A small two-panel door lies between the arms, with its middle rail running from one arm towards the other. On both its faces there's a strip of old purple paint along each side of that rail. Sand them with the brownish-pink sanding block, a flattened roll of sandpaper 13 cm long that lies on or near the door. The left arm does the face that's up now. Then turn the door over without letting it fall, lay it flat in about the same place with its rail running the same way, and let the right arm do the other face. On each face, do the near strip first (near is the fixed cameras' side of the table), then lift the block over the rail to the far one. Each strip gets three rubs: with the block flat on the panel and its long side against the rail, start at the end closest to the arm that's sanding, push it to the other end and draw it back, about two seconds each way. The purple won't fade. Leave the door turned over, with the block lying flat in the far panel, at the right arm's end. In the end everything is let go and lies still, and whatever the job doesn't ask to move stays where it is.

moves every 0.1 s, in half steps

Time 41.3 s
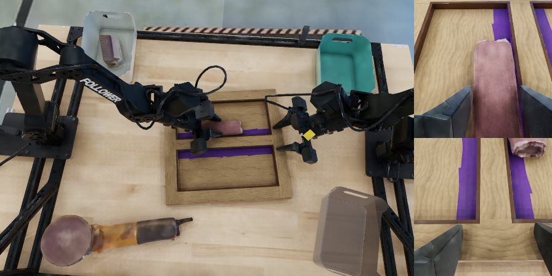C568 R550690323429570496494500600056 L511688331578563505506500400038

L468500497
L468500497
L466504497
L468500497
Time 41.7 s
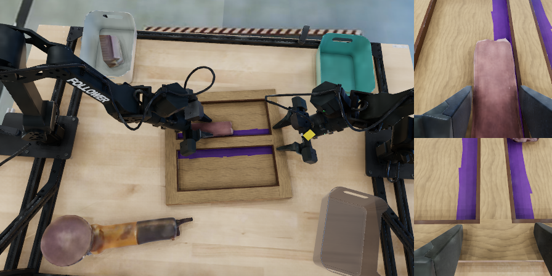C568 R550690323429570496494500600056 L505688330578563505506500400038

L472500497
L479500498
L488502501
L498498499
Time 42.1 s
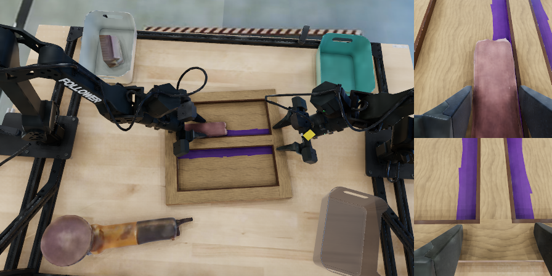C568 R550690323429570496494500600056 L501688330578563505506500400038

hold
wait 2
R498488499 L498486504
R496476498 L500470509
R476466499501500494500 L506458532
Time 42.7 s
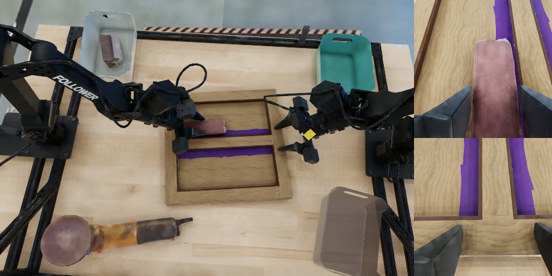C568 R551689322432573495493501600056 L501685332577564505507500400038

R453458499502500492500 L511452550
R426466497502500487500 L517464582
R407478494502500483500 L523476603
R391486495503500481500 L527484618
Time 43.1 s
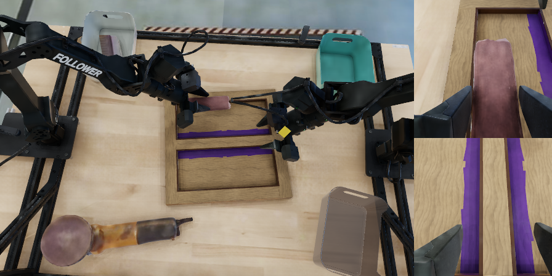C568 R536684322440580496493500600056 L504680349577564505507499400038

R385490494503500479500 L527490621
R383492493502500479500 L527492625
R383490493502500479500 L528492623
R387490493502500479500 L526500611
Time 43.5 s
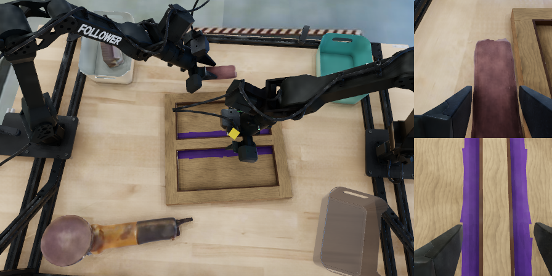C568 R513683320454589496493500600056 L509679373577564505507499400038

R390490493501500480500 L523512598
R407492494502500483500 L516532572503500499490
R422492495503500486500 L514540554
R449494499502502492500 L509544531
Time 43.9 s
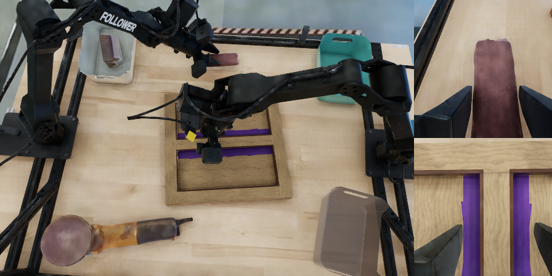C568 R496683319465594497493500600056 L512687387577564505507500400038

R467494499500500496500 L507536521
R485496499 L505524512
R494496499 L504514506
R496494498 L504504502
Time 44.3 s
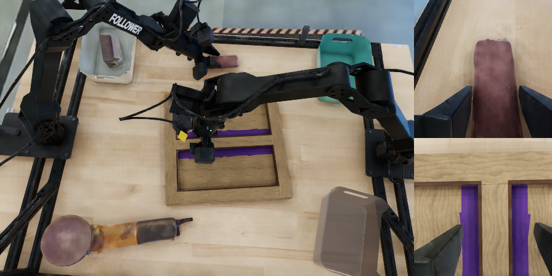C568 R494683319468595498494500600056 L512692389577564505507500400038

R496496500
R495496502
R498496499
L501498503
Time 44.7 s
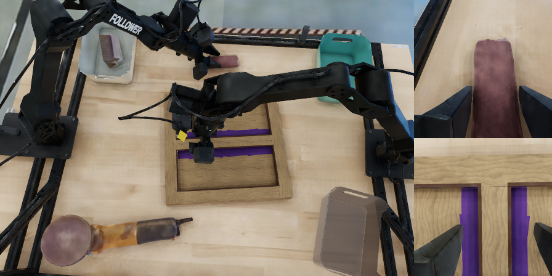C568 R493683319467594498494500600056 L512692389577563505507500400038

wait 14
L500500500500500500519
L501500498500500500519
L501500498500500500517
hold
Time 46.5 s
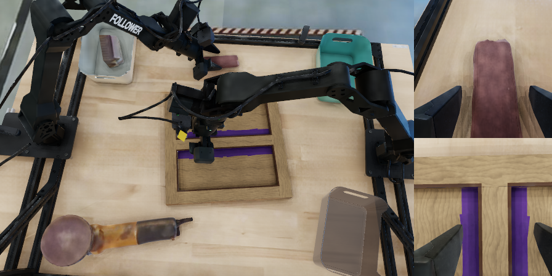C568 R493683319467594498494500600056 L513692389577563505507500400056

hold
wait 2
R494512499 L492488498
R489526499 L480476499
R486536497 L460456491
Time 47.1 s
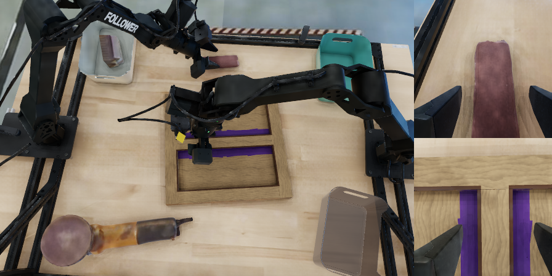C568 R492686319467594498494500600056 L510688388577563505507500400056

R484542497 L447438485500500496500
R487536498 L441430466501500489500
R491524500 L441432448501500485500
R494514499 L445432426500502478500
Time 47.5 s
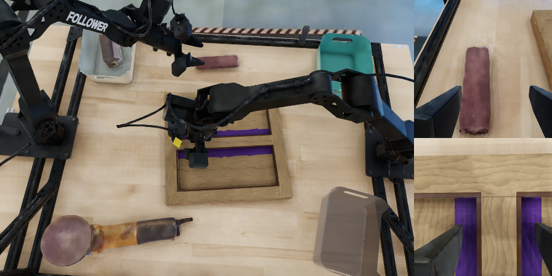C568 R490692319467594498493500600056 L498674381582557506507500400056

R496512500 L445432417500500473500
R498506499 L445432408501500471500
L445430408501500471500
L446430411501500471500
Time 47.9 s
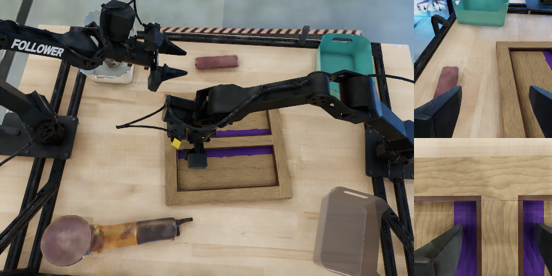C568 R489693319467594498493500600056 L488660362592539506507500400056

L445432413501500471500
L446430411502500470500
L449430410502500470500
L454430408501500467500
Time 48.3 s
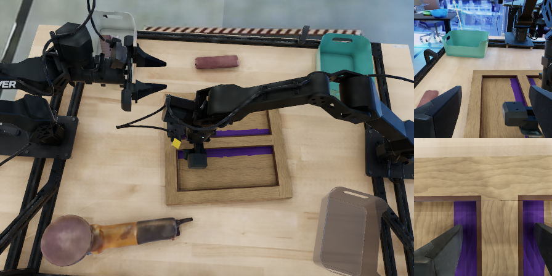C568 R489693319467594498493500600056 L478645344598518506506500400056

L457430407502500465500
L458428410502498463500
L460428413500498464500
L467440428499500470500
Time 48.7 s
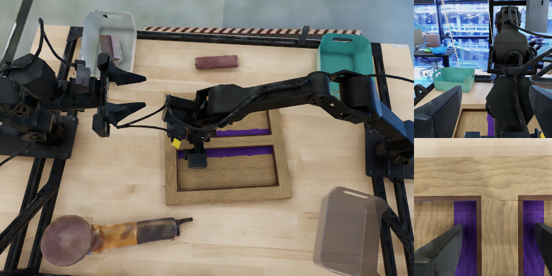C568 R489693319467594498493500600056 L470631326600494506506499400056

L472450439501500476500
L482468460502500483500
L489480477501498489500
L495492491
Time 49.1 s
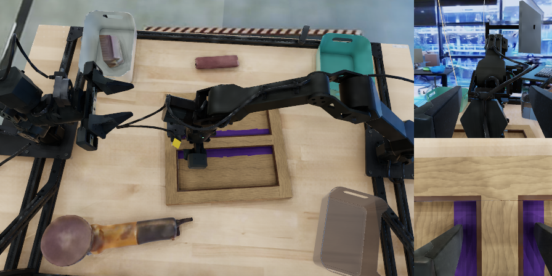C568 R489693319467594498493500600056 L466625318598482506506499400056

L497498496
hold
hold
hold
hold
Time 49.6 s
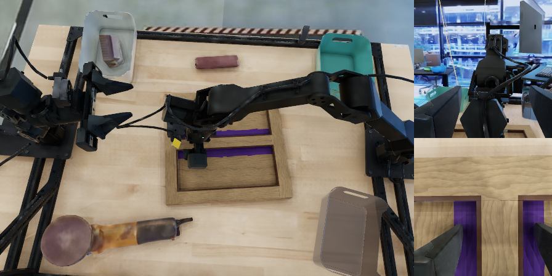C568 R489693319467594498493500600056 L466625318598483507507499400056

R500500500500500500460
R499500502500500500460
R500500500499500502460
R499494497499500502466
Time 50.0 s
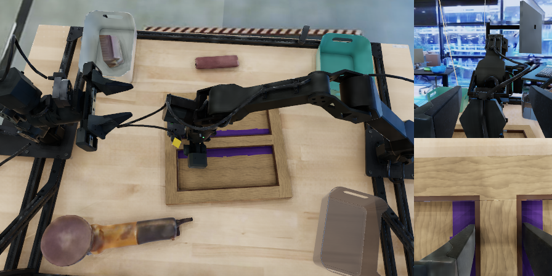C568 R489693319466594498494500600036 L466625318598483507507499400056

R501498498500500500465
R501500498501500498465
R498486499500500504490
R497474496499500511490
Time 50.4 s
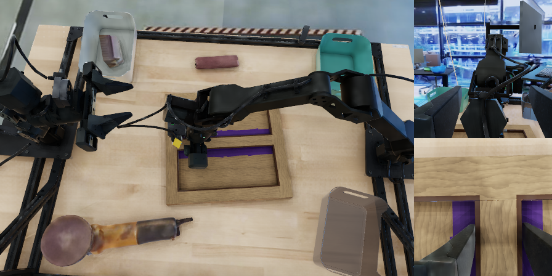C568 R490693319466594498494500600036 L466625318598483507507499400056

R496448498498500521490
R492426498498500530490
R489406499498500537490
R487394500497500543490
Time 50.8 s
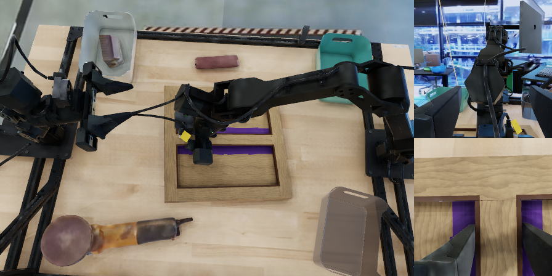C568 R489681319449586497494500600036 L466625318598483507507499400056

R487390498498498546490
R487390498498498546490
R490396497498500546490
R489398499497500547490
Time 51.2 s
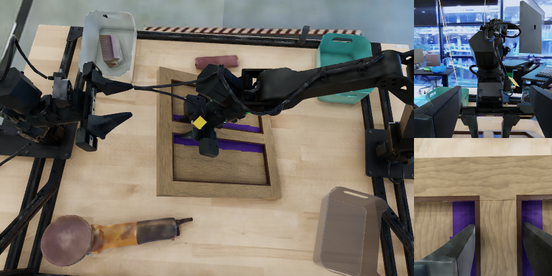C568 R487662319427568496494500600036 L466625318598483507507499400056

R487402498497500547490
R488402496498498546490
R489406499498498546490
R490412497498500546490
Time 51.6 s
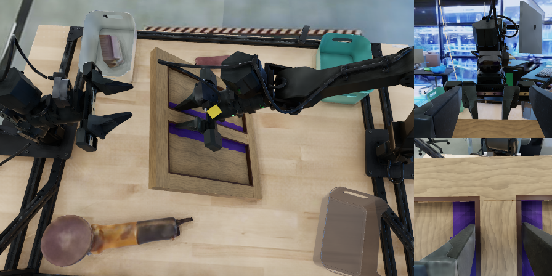C568 R485647319410544495494500600036 L466625318598483507507499400056

R489418499497500547490
R490422497497500547490
R489426499498500548490
R490432497498498548490
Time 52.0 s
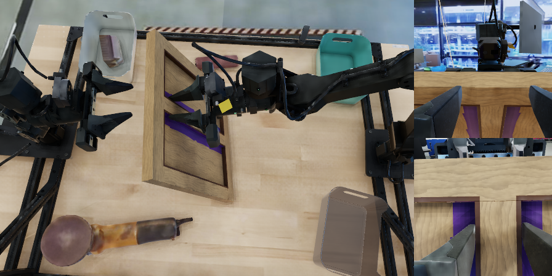C568 R482636319401515494494500600036 L466625318598483507507499400056

R492438498498498548490
R492442498498500546490
R492450498498500546490
R495456497498500548490
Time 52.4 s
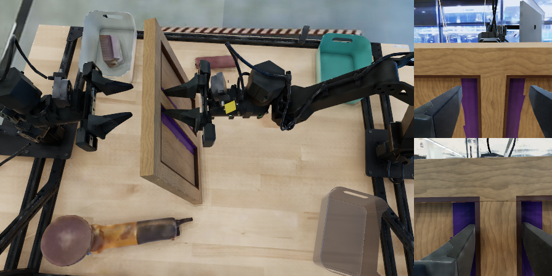C568 R480629318401486494494500600036 L466625318598483507507499400056

R496468500498500544490
R496474500498500539490
R496478498499500529490
R500478500498500521490
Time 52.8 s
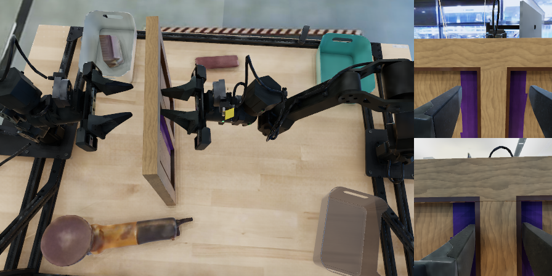C568 R478629318406467494494500600036 L466625318598483507507499400056

R503476499500500513490
R503478499500500509490
R503478499
R502478501
R503478499
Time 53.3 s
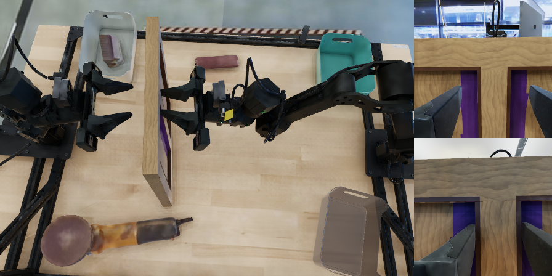C568 R478628318407464494494501600036 L466625318598483507507499400056

R504478500
R503482499
R503488499
R501494498
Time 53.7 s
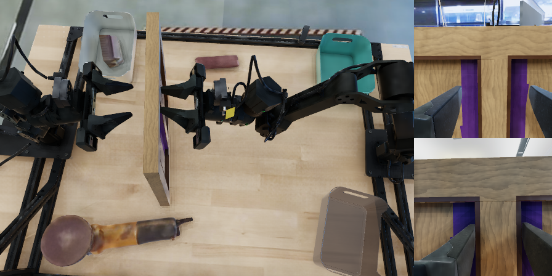C568 R478626318408462494494500600036 L466625318598483507507499400056

hold
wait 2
L504500500499500497500
L509500500500500496500
L511500501501500494500
